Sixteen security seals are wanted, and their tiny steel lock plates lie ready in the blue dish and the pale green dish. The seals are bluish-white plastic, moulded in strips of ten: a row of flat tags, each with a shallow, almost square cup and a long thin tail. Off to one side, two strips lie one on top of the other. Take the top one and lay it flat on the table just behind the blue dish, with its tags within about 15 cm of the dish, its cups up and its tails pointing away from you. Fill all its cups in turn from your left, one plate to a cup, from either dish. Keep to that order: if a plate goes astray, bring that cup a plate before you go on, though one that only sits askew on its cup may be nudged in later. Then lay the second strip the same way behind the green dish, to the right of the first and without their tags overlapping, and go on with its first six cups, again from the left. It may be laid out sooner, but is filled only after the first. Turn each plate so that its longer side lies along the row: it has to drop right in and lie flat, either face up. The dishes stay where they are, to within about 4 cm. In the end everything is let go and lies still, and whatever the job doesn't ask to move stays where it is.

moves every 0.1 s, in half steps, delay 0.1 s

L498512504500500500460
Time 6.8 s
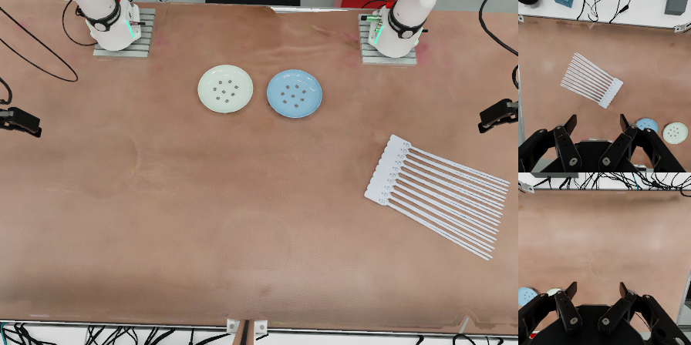C572 R377657321500600509400500504089e369590434 L628650325502600503400502493089e628587441

L496524506500498500460
L492562516500490500460
L486594524498480500460
L480630534496466500463
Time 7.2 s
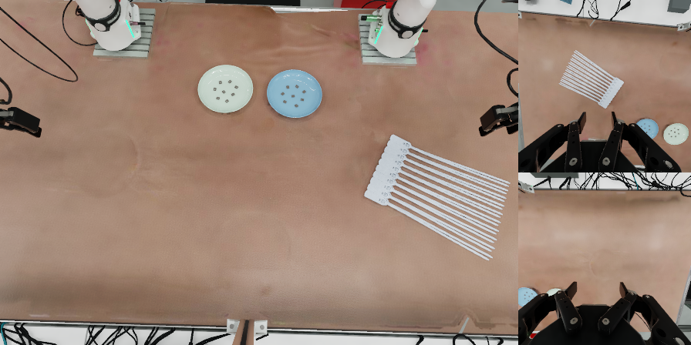C572 R377657321500600509400500504089e369590434 L628655326502600504400503491053e628587441

L474648546496456500470
L475654554494448502485
L475654558494442502500
L479650554494438502500
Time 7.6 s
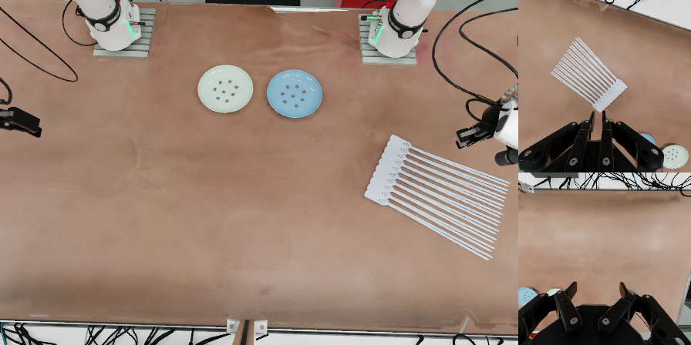C572 R377657321500600509400500504089e369590434 L625679329503600504405504469019e628587442

L481648550494434502500
L480648542492434502500
L482652532492434502500
L484658522494436502500
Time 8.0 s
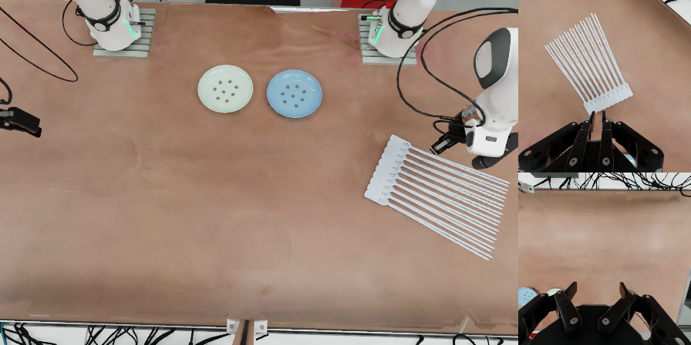C572 R377657321500600509400500504089e369590434 L623703335502600502420503440019e628587442

L486664514496438504500
L488658506498448504500
L490650500498456502500
L492620496498468502500
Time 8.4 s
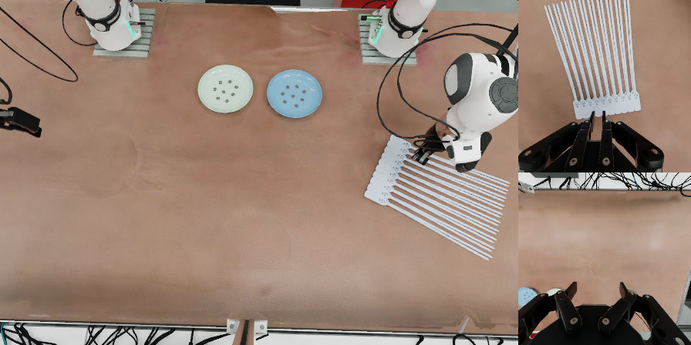C572 R377657321500600509400500504089e369590434 L622727339501600501441501419019e627590433

L492592492498478502500
L494560492498486502500
L494538492496492502500
L494520490496496500500
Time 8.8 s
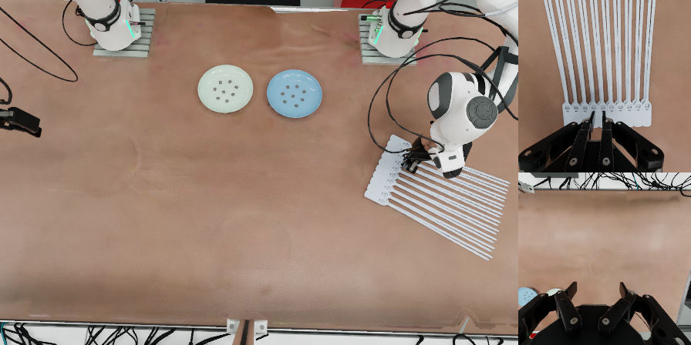C572 R377657321500600509400500504089e369590434 L622743339501600501450502413019e626595423

L494512490
L494506492
L496502492
L498502492
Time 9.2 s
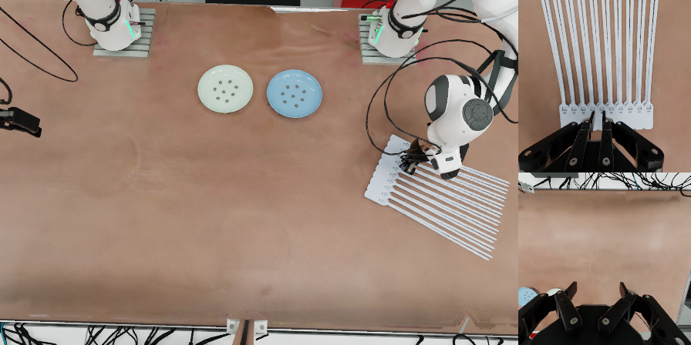C572 R377657321500600509400500504089e369590434 L621745339501600501450501413019e626596421

L498500492
L498500492
L498502492
L498502494
L498502496
hold
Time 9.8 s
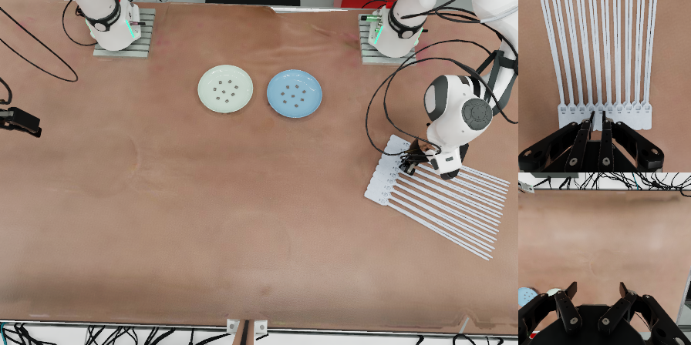C572 R377657321500600509400500504089e369590434 L621745338501600500451500413019e626596421

hold
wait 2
L510508494
L518516488
L526530484
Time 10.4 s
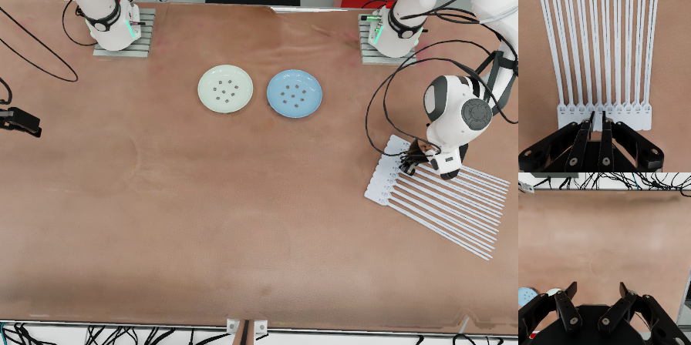C572 R377657321500600509400500504089e369590434 L621745338501600500452500412019e626596420

L530542480
L524542482
L518540486
L512528488
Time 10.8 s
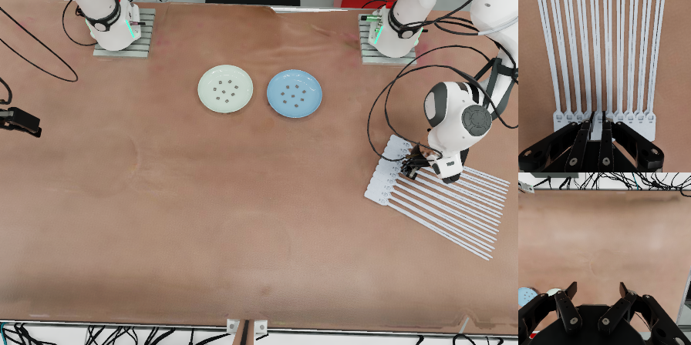C572 R377657321500600509400500504089e369590434 L625750336501600500453500412019e626599417

L508520492
L506510494
L506504496
L506502496
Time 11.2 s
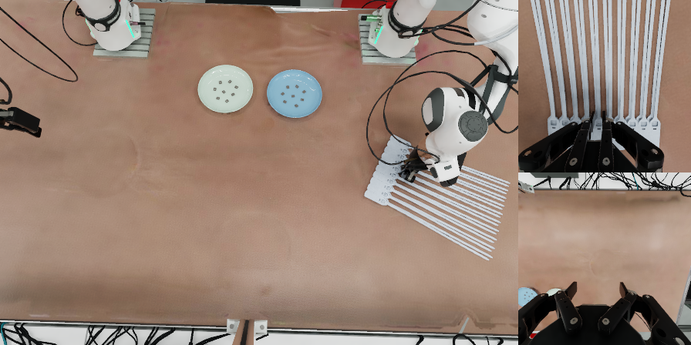C572 R377657321500600509400500504089e369590434 L625754336502600500453501412019e626601413

L506502496
L506504498
L502506498
L500506498
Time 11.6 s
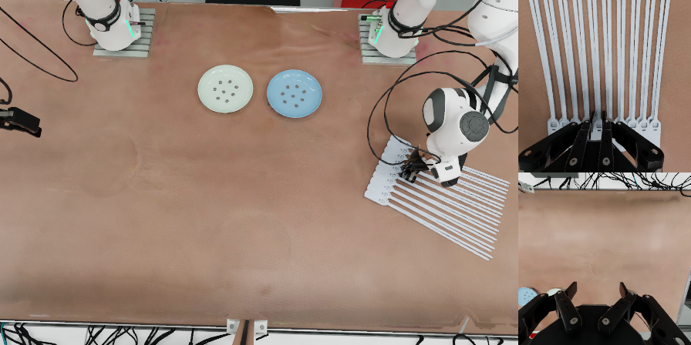C572 R377657321500600509400500504089e369590434 L626754335501600500453500412019e626602413

L500506498
L500506498
L500506498
L500504498
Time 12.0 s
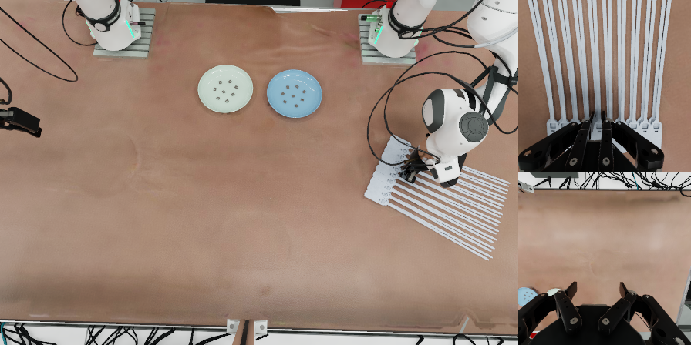C572 R377657321500600509400500504089e369590434 L626755335501600500453501412019e626602413

hold
hold
hold
hold
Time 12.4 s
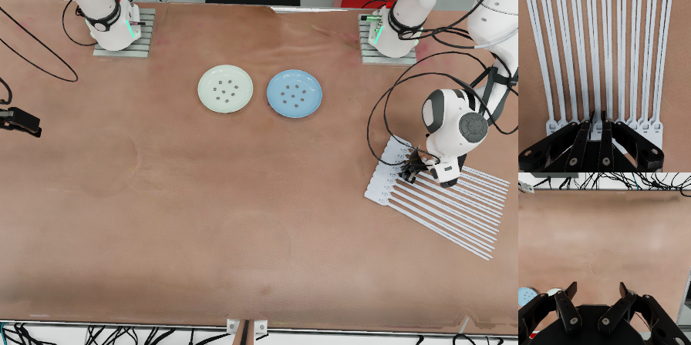C572 R377657321500600509400500504089e369590434 L626755335501600500452500412019e626602412

hold
hold
hold
hold
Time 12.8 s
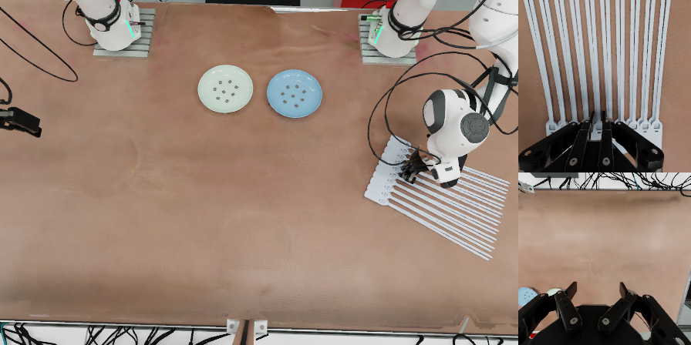C572 R377657321500600509400500504089e369590434 L626755335501600500451500413019e627602412

hold
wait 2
L500500500500498500482
L500500500500498500482
L500500500500498500482
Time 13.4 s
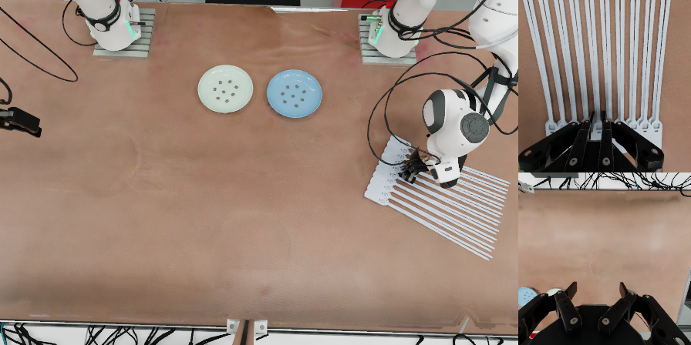C572 R377657321500600509400500504089e369590434 L626755335500600500452500413013e627602412

L500500500500498500493
L500498500500500500493
L500498500500500500493
L500486500
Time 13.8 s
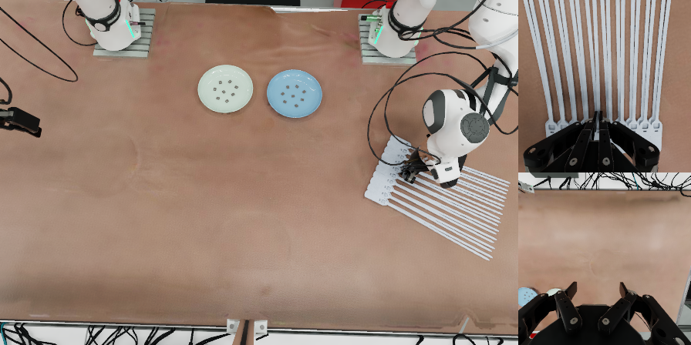C572 R377657321500600509400500504089e369590434 L626755335500600500452500412008e627602412

L500472500
L498428502
L496386506502502500493
L466354516502516500493
L438334527502530500493
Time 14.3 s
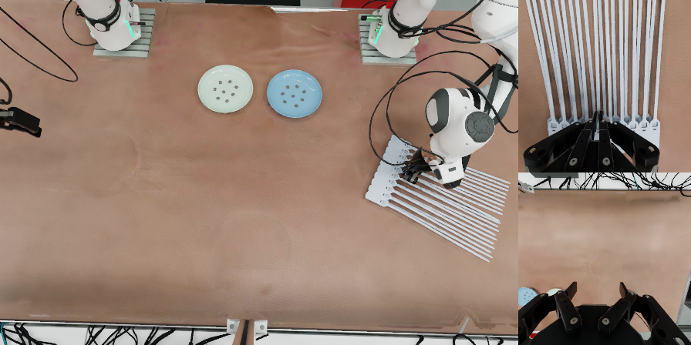C572 R377657321500600509400500504089e369590434 L625749333500600499451499413008e627600416

L398366539502544498493
L372406549502554496493
L361454557502560494493
L363484559502564494493
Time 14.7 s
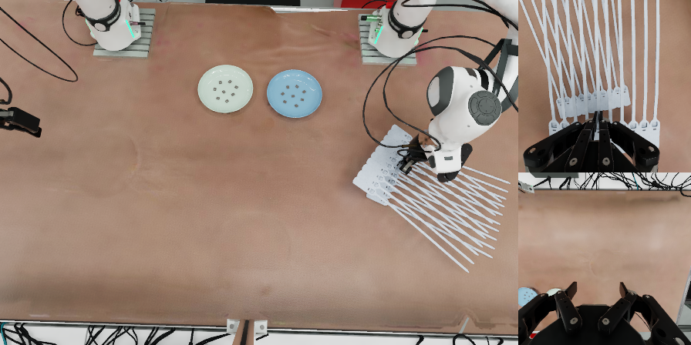C572 R377657321500600509400500504089e369590434 L609730334498600499435497424008e624592427

L371498555502566494493
L376498549502566494493
L378496543500566494493
L378496537500566492493
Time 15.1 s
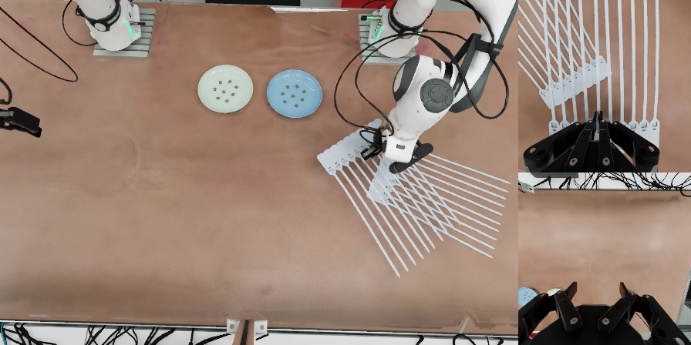C572 R377657321500600509400500504089e369590434 L586729341497600499414497449008e620592430

L372498531500564492493
L366498527500564492493
L370502523502556494493
L378504519502548494493
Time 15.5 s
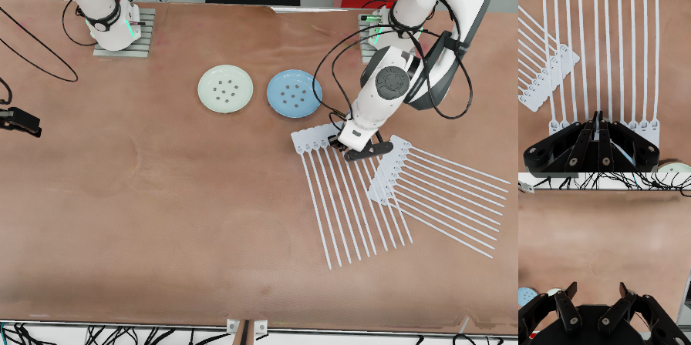C572 R377657321500600509400500504089e369590434 L564729347497600499402497478008e615593429

L404514513502538492493
L424522507500530492493
L446534505500522492493
L460542502500514492493
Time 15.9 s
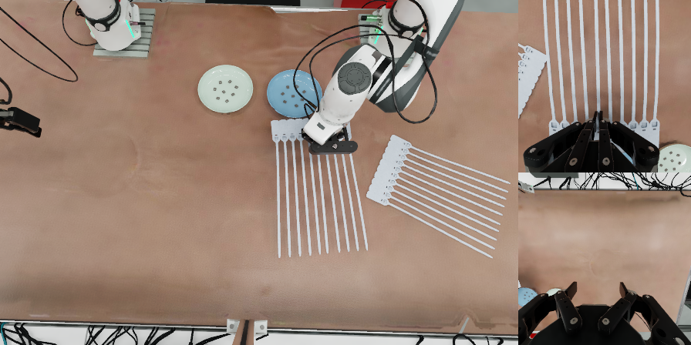C572 R377657321500600509400500504089e369590434 L548730350497600500400497496008e610596426

L472558500500510494493
L478570496498506494493
L486580492496502494493
L494586492496500494493
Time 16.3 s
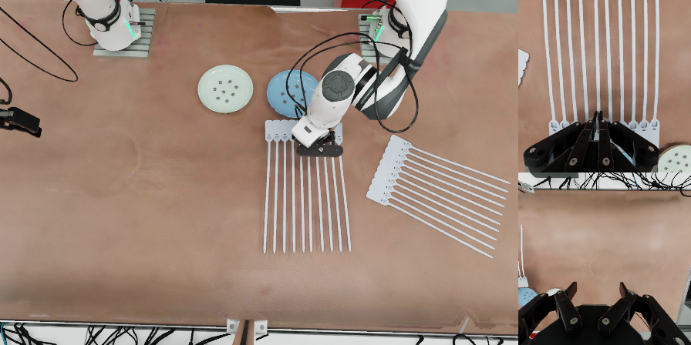C572 R377657321500600509400500504089e369590434 L543738351498600502400498501008e606600421

L498576494496500494493
L500564496496500496493
L502544500494500496493
L502530504494500494493
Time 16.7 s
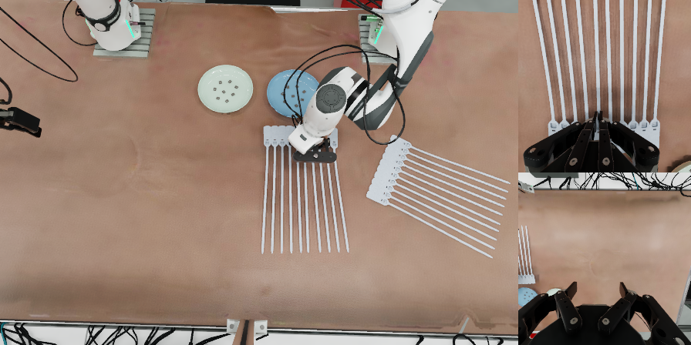C572 R377657321500600509400500504089e369590434 L542750352497600503400497502008e603606415

L504518506494500494493
L504512508494500494493
L504510506494500494493
L508510508494500494493
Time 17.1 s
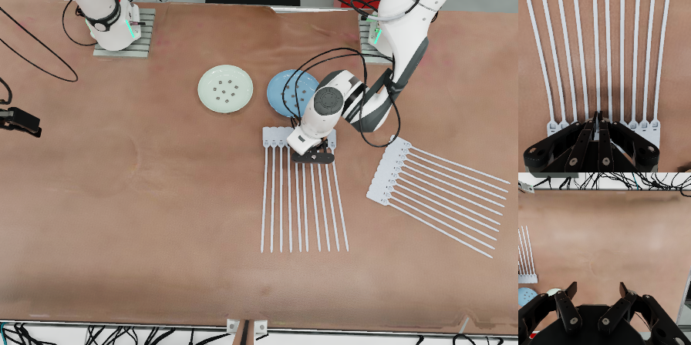C572 R377657321500600509400500504089e369590434 L541754353497600503400497502008e602608413

L508510508494500494493
L510510508494500494493
L510508508494500494493
L512504506494500494493
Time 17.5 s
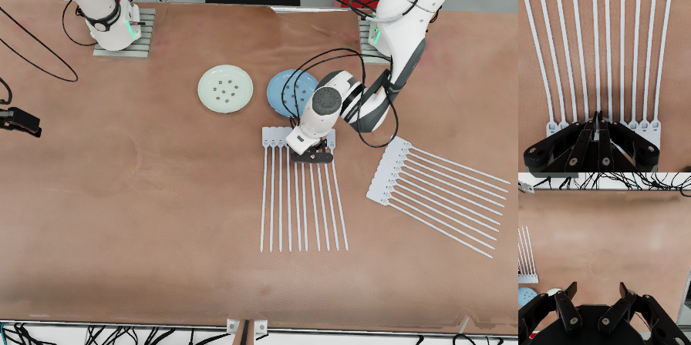C572 R377657321500600509400500504089e369590434 L541755354498600502400498502008e601608413

L512502506494500494493
L512500504494500494493
L512500504494500494493
L508500506
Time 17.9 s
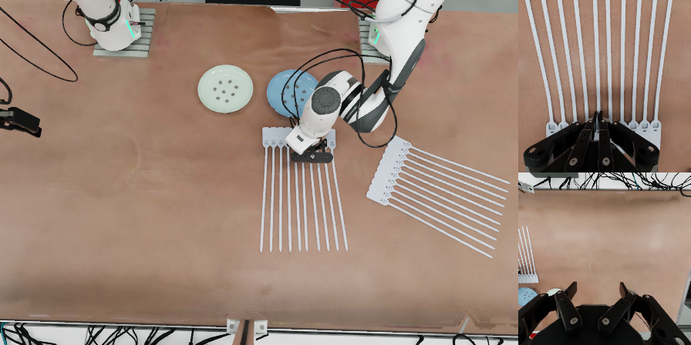C572 R377657321500600509400500504089e369590434 L541756354499600501400499502008e601608413

L506498506
L506494504
L506494504
L506494502
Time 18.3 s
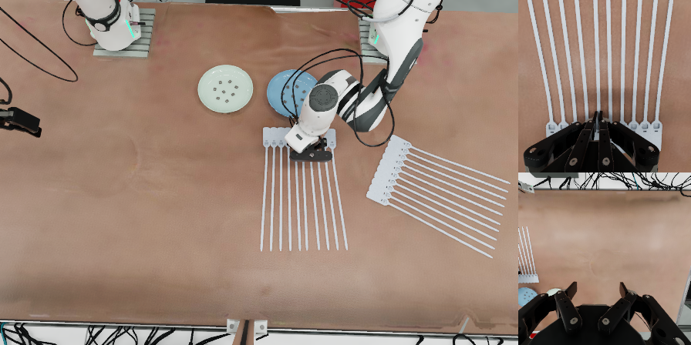C572 R377657321500600509400500504089e369590434 L542756354500600500400500502008e600608414

L504494500
L502494500
L500496500
hold
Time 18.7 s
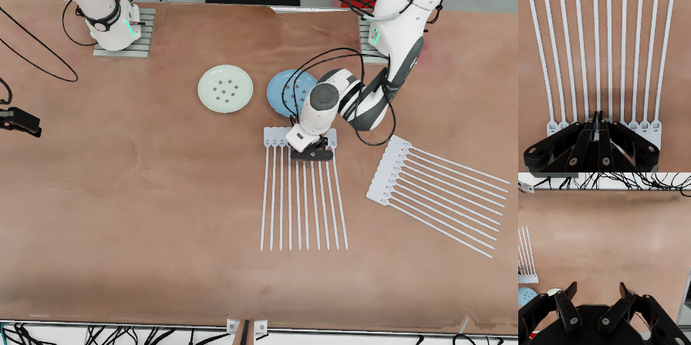C572 R377657321500600509400500504089e369590434 L542756354500600500400500502007e600608414

hold
hold
hold
L500500500502500502514
L500500500502500502509
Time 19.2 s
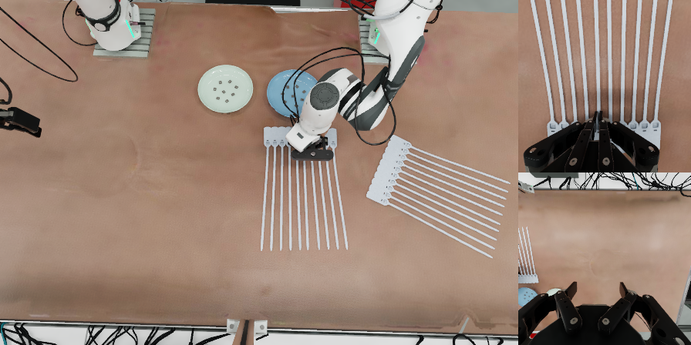C572 R377657321500600509400500504089e369590434 L543755354500600499400500502007e601607414

L498500500502500502509
hold
L500488500
L500476500
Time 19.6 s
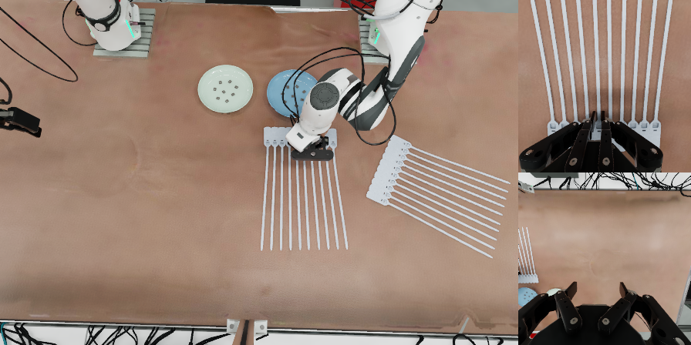C572 R377657321500600509400500504089e369590434 L543755354500600499400500502016e601607415

L514440498502490502500
L530406498502482500500
L580408493504466500500
L622420489504454500500
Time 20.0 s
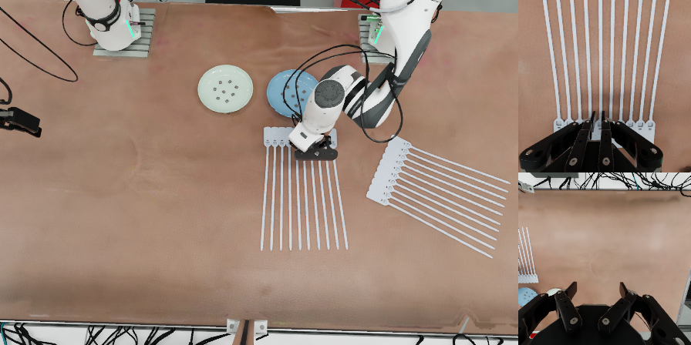C572 R377657321500600509400500504089e369590434 L544749352499600499400499497016e603604417

L652452486504442500500
L668478486504434500500
L666494486504430500500
L654500482502428502500
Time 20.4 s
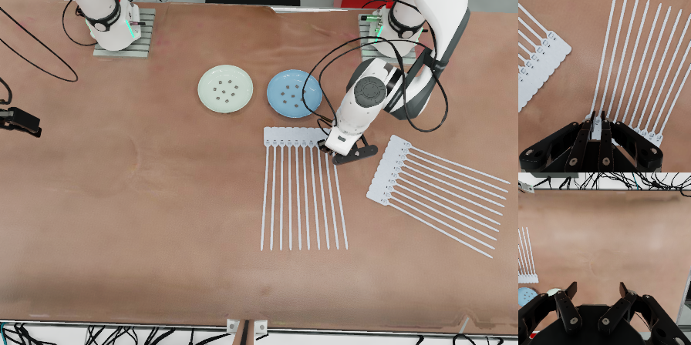C572 R377657321500600509400500504089e369590434 L567741348501600499405500469016e612597423

L646500479500426502500
L644500477500426502500
L646498475500430502500
L648496471498432504500
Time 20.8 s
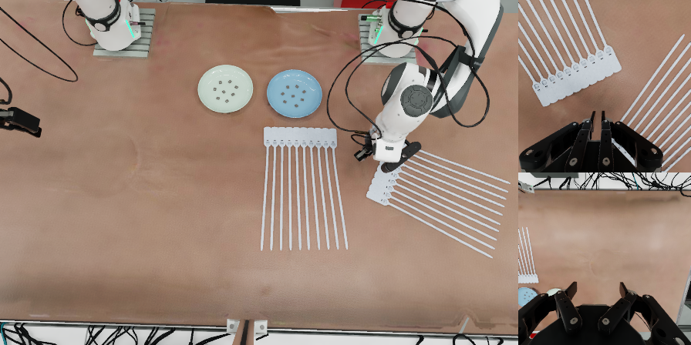C572 R377657321500600509400500504089e369590434 L591741344502600500423501436016e618595425

L638502471498442504500
L626508473498450502500
L592520481500464502500
L562532483500476502500
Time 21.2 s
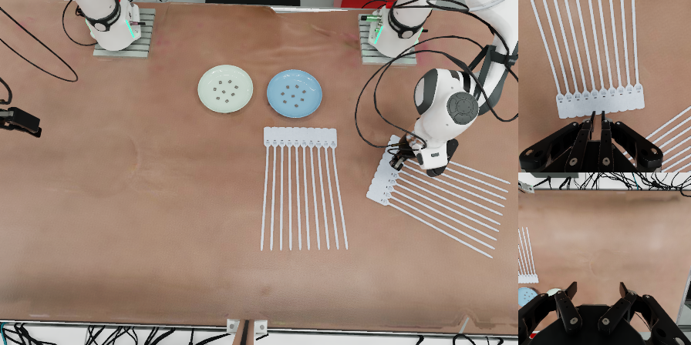C572 R377657321500600509400500504089e369590434 L614741340501600500445501417016e623594424

L530538486500486504500
L512544486500492504500
L502542488
L498536486
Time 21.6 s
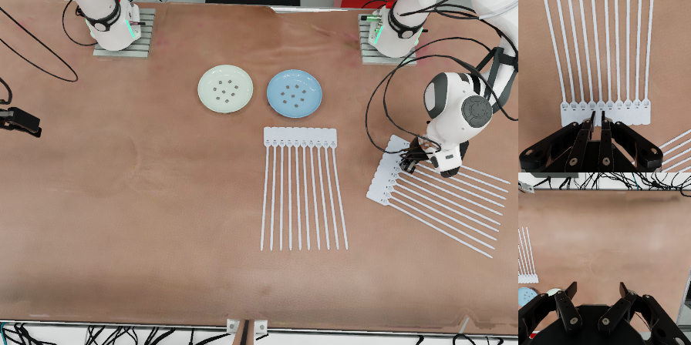C572 R377657321500600509400500504089e369590434 L621744340501600500451501413016e625595422

L496526486
L496518484
L496514484
L496512484
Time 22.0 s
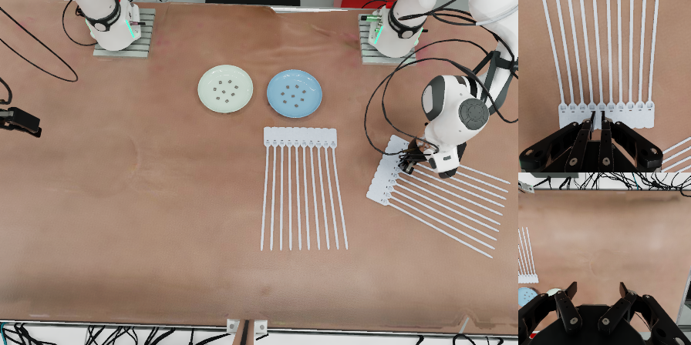C572 R377657321500600509400500504089e369590434 L621747340501600500452501412016e625597420

L496512484
L496512484
L496512484
L496510486
L498506490
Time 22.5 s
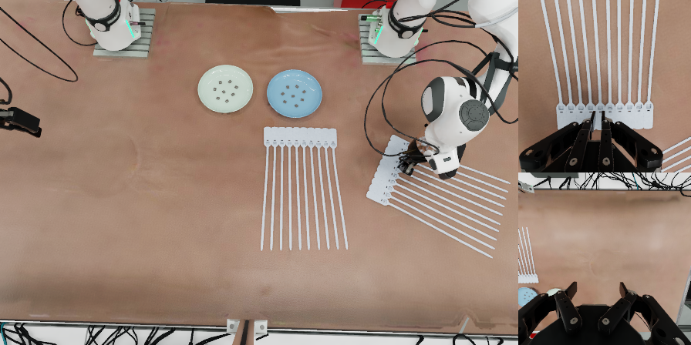C572 R377657321500600509400500504089e369590434 L621748339500600500452500412016e625597419

L498504494
hold
hold
L500496502
